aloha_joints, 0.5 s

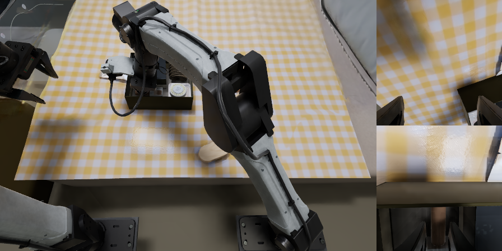R joints 39 144 135 -69 -12 -52, 395 134 56, 3 29 -96, 100 3 4, 22. L joints 22 103 98 -85 10 -52, 317 326 176, 8 -16 -98, 96 -26 12, 66. Camera 48 0 551, 41 -1 -91, -2 -100 0
[0.379, 1.790, 1.717, -1.484, 0.177, -0.913, 0.67, 0.678, 2.514, 2.353, -1.196, -0.216, -0.903, 0.23]

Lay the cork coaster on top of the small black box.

[0.379, 1.790, 1.717, -1.484, 0.177, -0.913, 0.67, 0.608, 2.269, 2.273, -1.216, -0.238, -0.896, 0.39]
